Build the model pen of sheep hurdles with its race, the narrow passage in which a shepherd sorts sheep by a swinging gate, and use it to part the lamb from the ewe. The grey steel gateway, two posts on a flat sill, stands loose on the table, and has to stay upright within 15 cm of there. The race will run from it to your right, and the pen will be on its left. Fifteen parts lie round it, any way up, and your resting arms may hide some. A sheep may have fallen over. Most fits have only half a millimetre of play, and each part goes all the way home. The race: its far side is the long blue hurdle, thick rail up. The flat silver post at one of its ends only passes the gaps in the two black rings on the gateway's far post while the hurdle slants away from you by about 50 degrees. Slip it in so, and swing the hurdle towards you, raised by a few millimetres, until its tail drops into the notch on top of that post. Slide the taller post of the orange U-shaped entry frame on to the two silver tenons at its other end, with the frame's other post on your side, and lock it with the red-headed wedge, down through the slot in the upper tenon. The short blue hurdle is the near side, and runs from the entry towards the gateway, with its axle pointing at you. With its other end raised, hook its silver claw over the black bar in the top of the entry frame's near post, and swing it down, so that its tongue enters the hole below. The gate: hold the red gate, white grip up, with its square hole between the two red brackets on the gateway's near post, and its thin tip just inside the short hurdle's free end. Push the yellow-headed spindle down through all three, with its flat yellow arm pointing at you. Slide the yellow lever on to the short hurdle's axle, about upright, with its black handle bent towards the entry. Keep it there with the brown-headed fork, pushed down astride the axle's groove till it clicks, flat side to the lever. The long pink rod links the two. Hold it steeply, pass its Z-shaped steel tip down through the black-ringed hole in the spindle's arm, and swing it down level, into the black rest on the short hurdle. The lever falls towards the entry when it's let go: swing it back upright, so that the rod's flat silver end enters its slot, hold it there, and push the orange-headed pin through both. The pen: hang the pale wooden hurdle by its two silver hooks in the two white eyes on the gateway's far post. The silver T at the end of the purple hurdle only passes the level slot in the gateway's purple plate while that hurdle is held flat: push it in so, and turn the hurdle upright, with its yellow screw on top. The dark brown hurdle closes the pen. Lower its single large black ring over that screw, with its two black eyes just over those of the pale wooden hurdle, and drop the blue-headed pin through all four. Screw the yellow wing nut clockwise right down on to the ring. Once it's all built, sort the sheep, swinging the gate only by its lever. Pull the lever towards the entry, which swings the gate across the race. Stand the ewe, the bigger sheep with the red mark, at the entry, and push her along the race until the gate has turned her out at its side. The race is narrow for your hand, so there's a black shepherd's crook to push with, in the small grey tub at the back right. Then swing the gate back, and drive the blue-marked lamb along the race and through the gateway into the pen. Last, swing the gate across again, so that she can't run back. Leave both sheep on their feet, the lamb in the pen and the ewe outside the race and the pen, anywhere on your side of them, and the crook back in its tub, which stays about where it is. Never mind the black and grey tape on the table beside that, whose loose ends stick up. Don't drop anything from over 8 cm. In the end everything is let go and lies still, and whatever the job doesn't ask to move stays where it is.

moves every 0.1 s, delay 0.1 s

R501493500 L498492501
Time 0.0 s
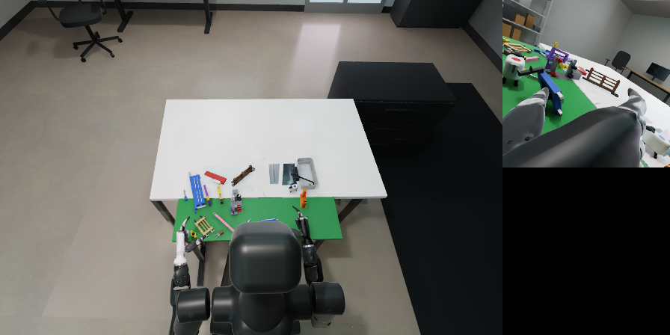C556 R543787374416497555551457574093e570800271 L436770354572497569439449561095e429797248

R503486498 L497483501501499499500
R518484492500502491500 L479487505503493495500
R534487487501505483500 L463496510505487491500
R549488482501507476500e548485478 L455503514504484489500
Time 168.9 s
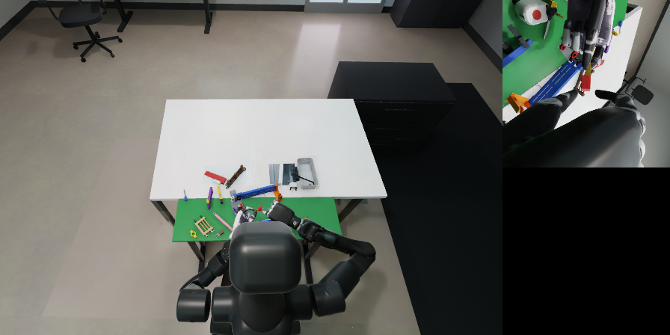C556 R513754367443561555430429507022e612760322 L504765370583452528475513596002e434799292

R502504501492500508500 L499504501507502508500
R502505501491500508500e497515489 L499504502508502509500
R503506502489500509500e496517487 L499505502510502511500
R503507502487500511500 L498506502511502513500
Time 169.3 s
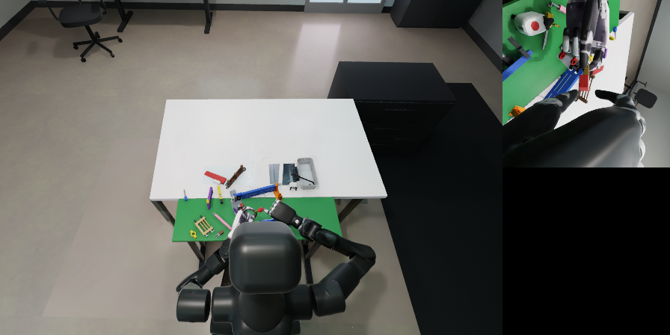C556 R514755367438561549436424513022e612762320 L504766370588458522477503597002e431798294

R504509502484500514500 L497507502513503515500
R505511502481499516500 L498508503515504517500
R506512503479500517500 L497508504514503516500
R507513504479500517500 L497506504513503514500
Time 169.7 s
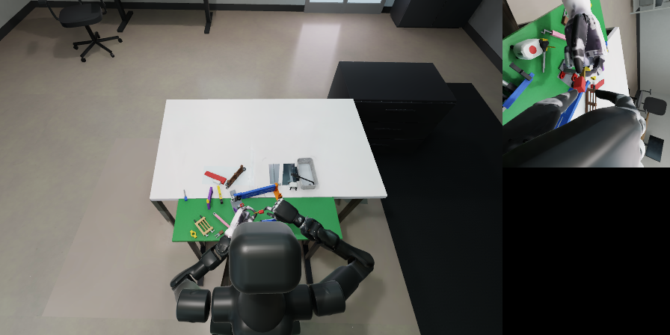C556 R515758367424557531453418533022e611768314 L504769371596475511483479596002e424794298

R506512503479500517500 L498505502511503512500
R506513504478500518500 L498505503510502511500
R506512503479500518500e491518484 L498503502508502509500
R506513503479500518500 L498502502507502508500e497497503
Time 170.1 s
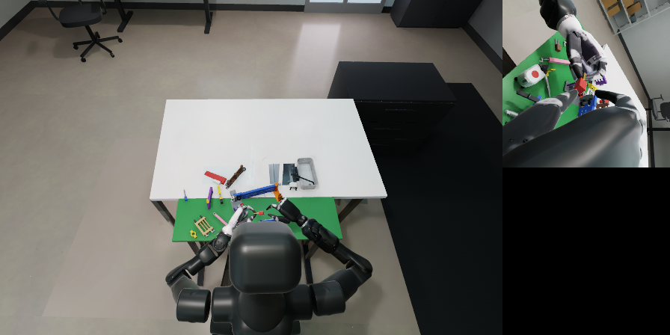C556 R517761368412545516470422554022e610772310 L503771371599489506490464593002e420791302

R506513503478500518500 L499502501506502507500e499499501
R506513503478500518500 L497502503506500505500
R505512503480500516500 L499501502504500503500
R504513501481499515500
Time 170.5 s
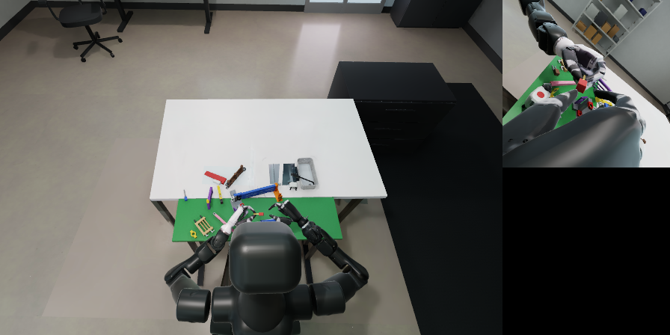C556 R520766370403522503489439578022e607778305 L503773371600499503497456590002e418790303

R503511501483499514500
R503510501485499512500
R499508501488500509500
R495507501491500507500
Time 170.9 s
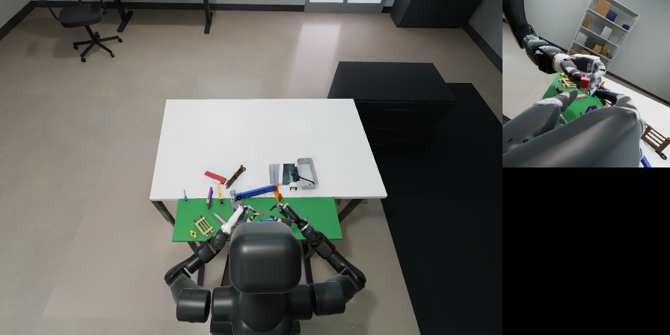C556 R521769370400504499497457590022e604781302 L503773371600499502497455589002e418790303

R488503501496500504500
R484501502
R487499500e488508501
R494499500e492506499 Le503503497
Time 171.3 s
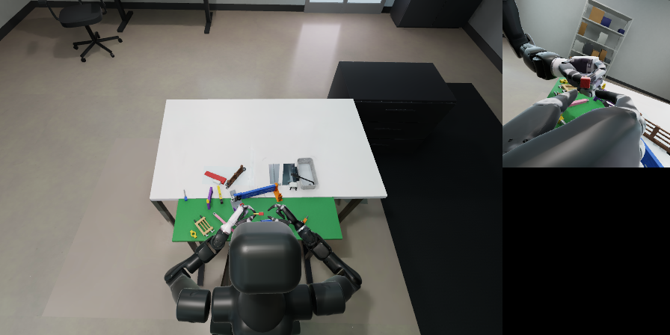C556 R518771371400499499499463593022e601784301 L503772371600499502497455589002e418790303

R498498500 Le503503497
hold
L501502499
hold
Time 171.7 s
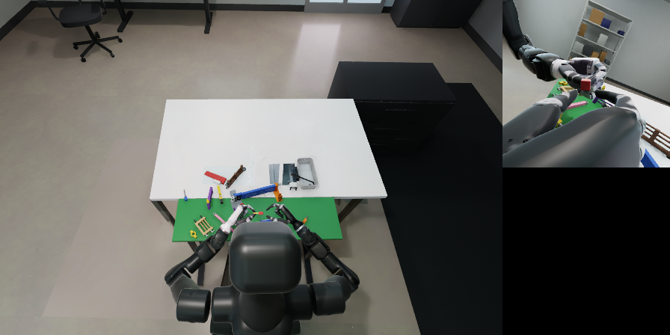C556 R517770371400499499500462593022e599785301 L503772372600499503497454589002e419790303

hold
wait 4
R497501500499501499500
R494501500
R493500499
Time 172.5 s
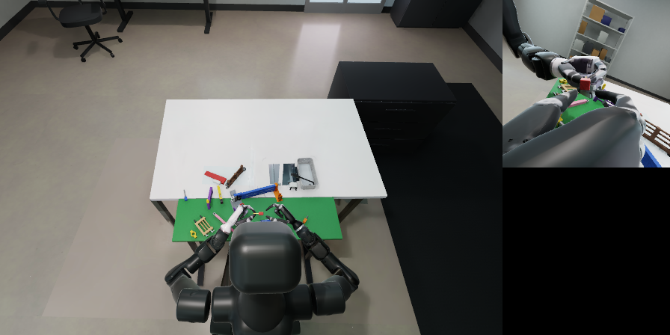C556 R517770371400500499499463593022e599785301 L503772372600499502498454589002e419790303

R493499499499501501500
R492499500498501500500
R493499499
R493499499499501500500
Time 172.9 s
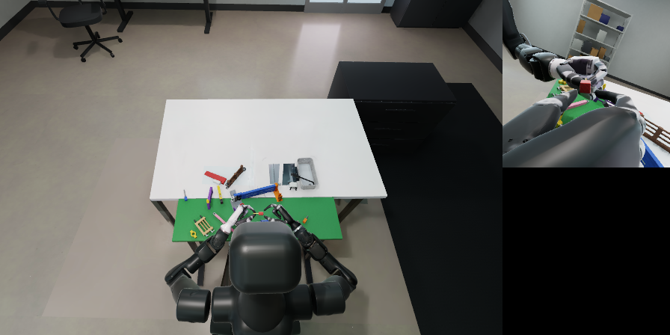C556 R514770371400501501501464593022e597786301 L503772372600499502498454589002e419790303

R492500500
R492499499499501501500
R492499499498501501500
R492499499
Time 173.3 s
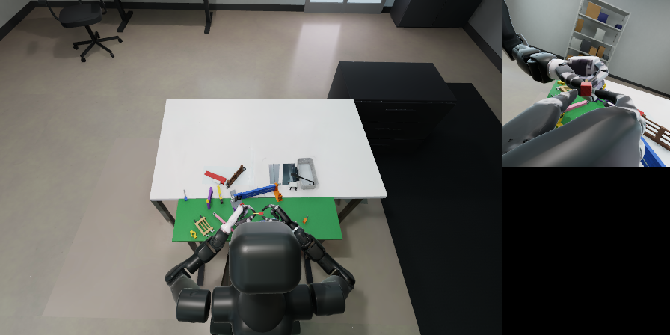C556 R511770371400501502502466594022e595787301 L503772372600499502498454589002e419790303

R493499499499501500500
R496500500499501500475
R498499500500500500475
R499499500500500500492
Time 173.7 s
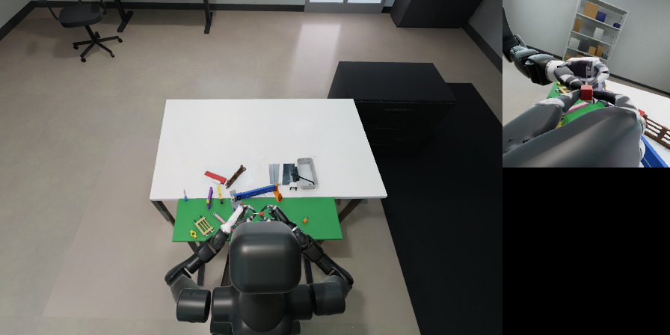C556 R510770370400501504503468595013e594788302 L503772372600499502498454589002e419790303

R499500500500500500492
R500500500500500500492
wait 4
L500500500500500500520
L500500499500500500520
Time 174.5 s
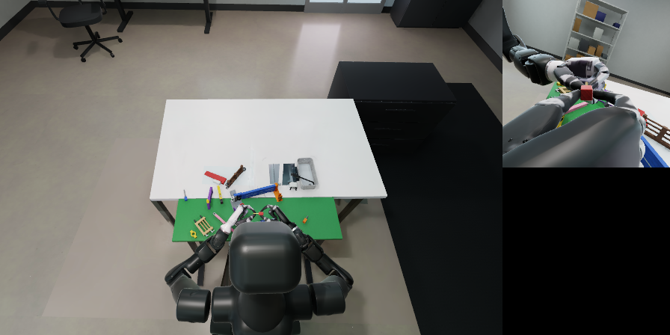C556 R510770370400501504503468595013e594788302 L503772372600499502498454589003e419790303

L500500500500500500512
hold
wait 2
L492500499
L485499499
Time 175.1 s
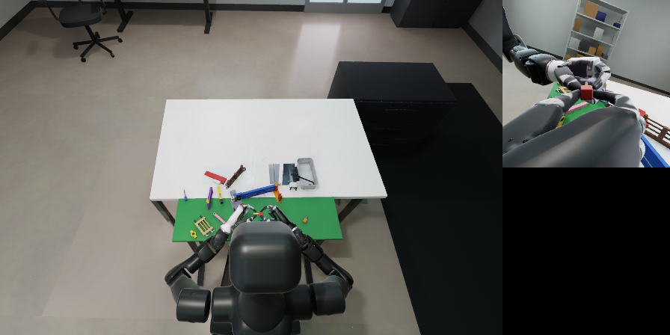C556 R509771370400501504503468595013e594788302 L503772372600499502498454589013e419790303

L482501499499500500500
L488501500
L491501500
L491500500e498502493
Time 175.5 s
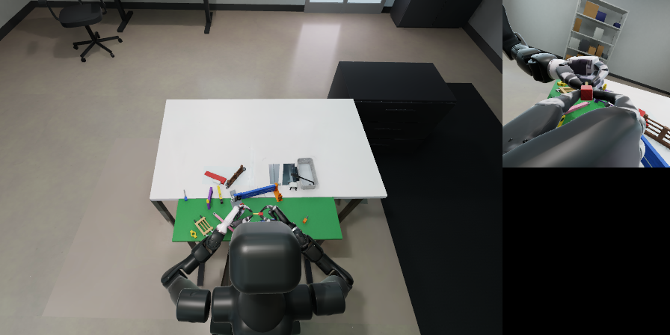C556 R509771370400501504503468595013e594788302 L498773372600500503497455589013e416789302

L490500500e498502492
L490501500
L492502499
L491501500
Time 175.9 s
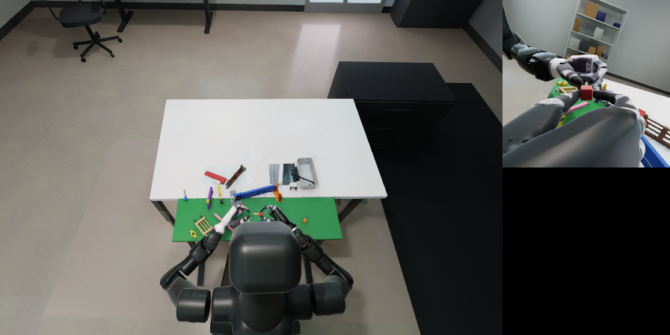C556 R509771370400501504503468595013e594788302 L495772371600500502498455589013e415789300

L492501500
L495501500
L498501500e502503496
Le503503497
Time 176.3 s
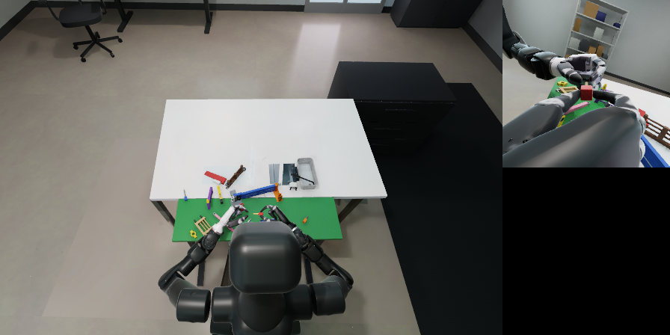C556 R509771370400501504503468595013e594788302 L493772371600499502498454589013e413789299

hold
hold
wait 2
R503500507500499495493 L490499499500496499500
R507500513499499490493 L479499498500492499500
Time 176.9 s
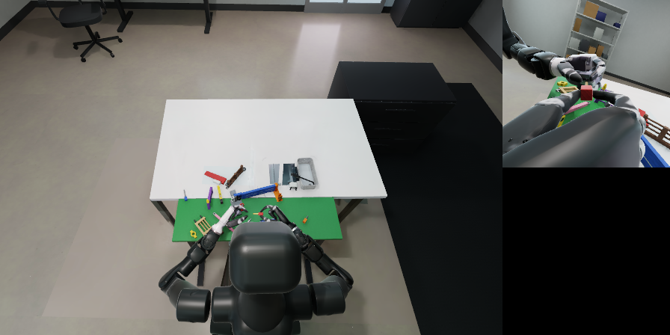C556 R509771370400501504503468595013e594788302 L493772371600499502498455589013e414789298

R511500521499499485493 L462498495501485498500
R513499526500499482493 L449499492501481497500
R517498533501499477493 L440501490500479496500e490505448
R519498539501499473493 L436503489500478496500e494504446
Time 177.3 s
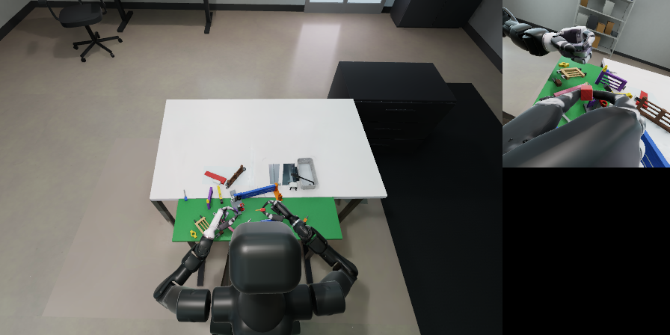C556 R513773378403523501495471596013e599780311 L478770370597494523477453585014e410790287

R521495542501500472493 L435502488500476495500
R520493543501500473493e517431552 L436502488500476496500
R519492541501499474493e516414553 L437501488500477496500
R521491542502499473493 L437500488500477496500
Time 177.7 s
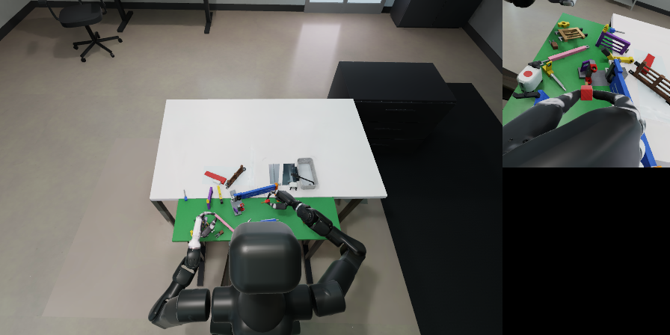C556 R519776391417555497483480596013e605761328 L453770367584488552449455573014e409791269

R523488546503499472493 L437500488500477496500
R520489545502499471493 L437500489500477495500e512503471
R518489545502498471493e471436535 L445501491500480496500e514504478
R516487545503497471493 L453502492500482496500
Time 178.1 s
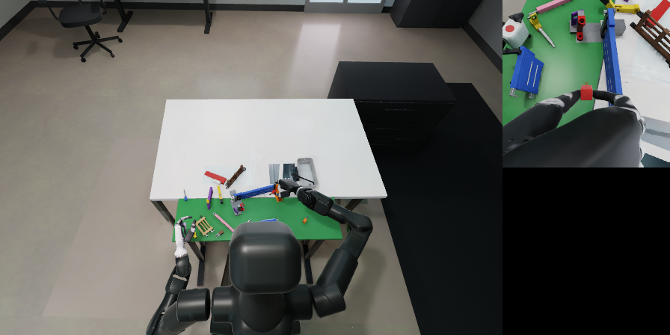C556 R528779405444582495476490597013e602733343 L429768363564483575427457553014e410790258

R512487543503498474493 L465503495500487497500
R508491537501498477493 L473501496500490497500
R504497528500498482493 L485500498500494498500
R501501521501498487493 L494500499
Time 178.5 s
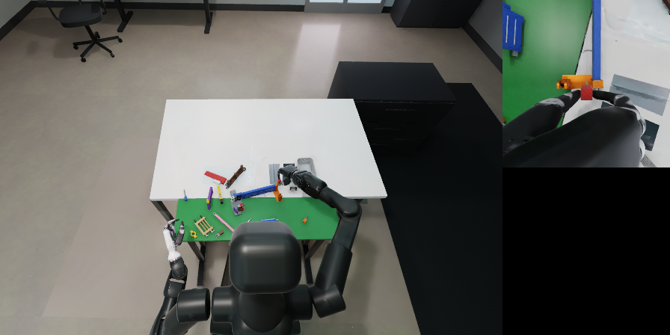C556 R536778420475597494472498596013e590720352 L416769361551480584418459540014e413791255

R498509511501499493493
R498515504e490503504
R499512500e495501502 Le506503499
R500506499 Le506503499
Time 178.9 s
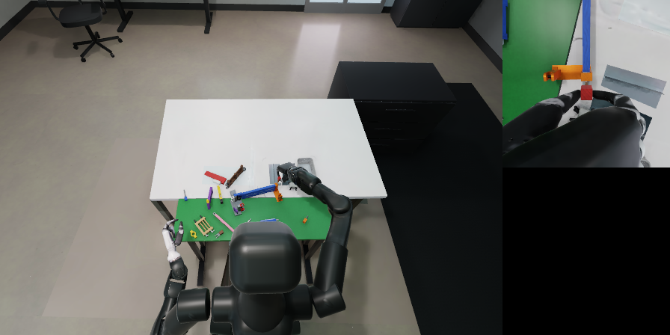C556 R536781424484599495472500596013e583719355 L416769361549480585417460539014e413792255

hold
hold
hold
hold
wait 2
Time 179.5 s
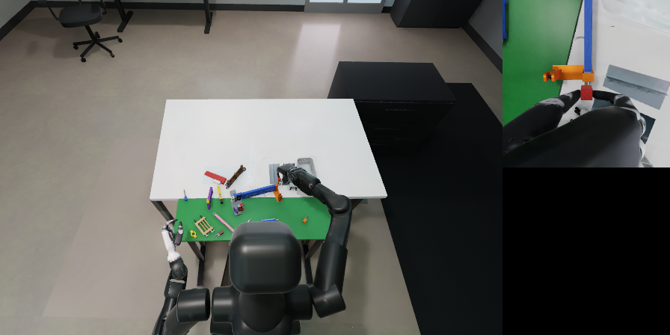C556 R536782424484599495471500596013e582720355 L415769361549479585416460538014e414792254

hold
R501502500499498500493
R502504500499497499493
R504505501499497498493
R503507500499497498493
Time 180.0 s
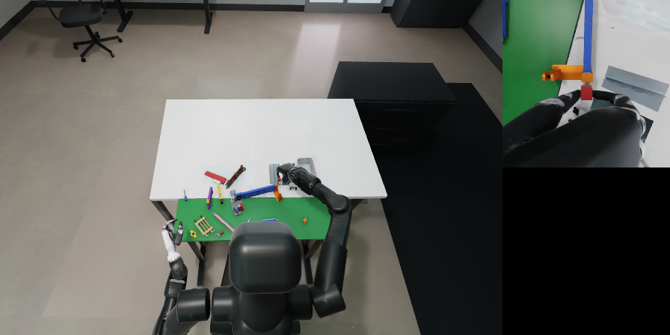C556 R536782424484599494469501595013e582720355 L415769361549479585417460538014e415792254

R503505501
R502503500
R502503500
R502503499
